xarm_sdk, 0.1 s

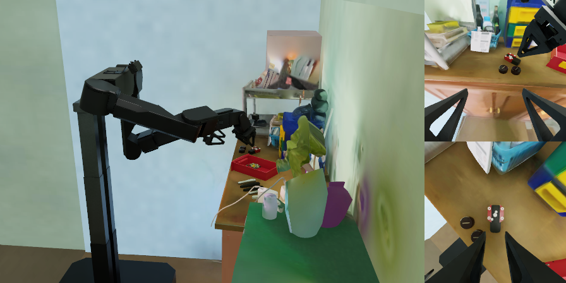R 584 149 54, 34 34 -88, 72 -69 2, 34. L 450 235 41, 94 2 -35, 3 -100 2, 99. Camera 605 -1768 761, -10 93 -34, 99 10 0
right.set_servo_cartesian([584.4, 149.3, 54.3, 178.8, -28.8, 47.0])
right.set_gripper_position(287)
left.set_servo_cartesian([450.1, 234.9, 41.4, 176.2, -69.5, 5.0])
left.set_gripper_position(844)

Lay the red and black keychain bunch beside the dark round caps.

right.set_servo_cartesian([562.0, 130.1, 78.5, 179.2, -30.1, 48.3])
right.set_gripper_position(288)
